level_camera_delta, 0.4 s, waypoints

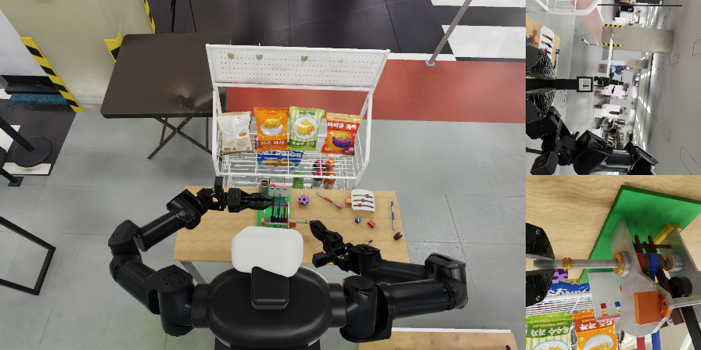R 222 1271 500, -47 43 77, 3 -87 50, 11. L 40 1086 516, 100 0 -4, -4 -9 -100, 12. Camera 1347, 1 86 50, 100 -1 0

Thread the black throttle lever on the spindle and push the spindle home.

R500500500500500500489 L500511502498500500488
